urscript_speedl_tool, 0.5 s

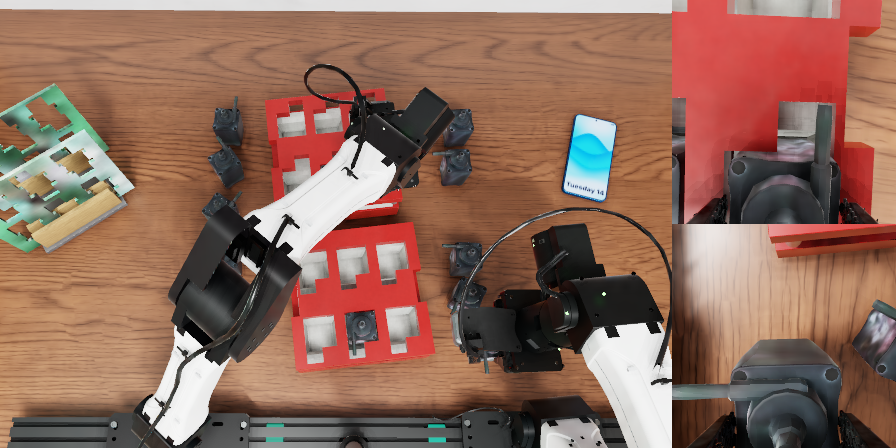R 227 789 96, -25 97 -2, -6 1 100, 42. L 65 812 368, -3 92 38, 99 -2 11, 43. Camera 903, 0 95 32, 100 0 0

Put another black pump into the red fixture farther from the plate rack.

speedl(in_tool([0.121, -0.015, -0.069, 0.01, 0.04, -0.06]), a=5) # right
rq_move(255) # right
speedl(in_tool([0.006, 0.007, -0.009, -0.02, 0.01, 0.01]), a=5) # left
rq_move(88) # left
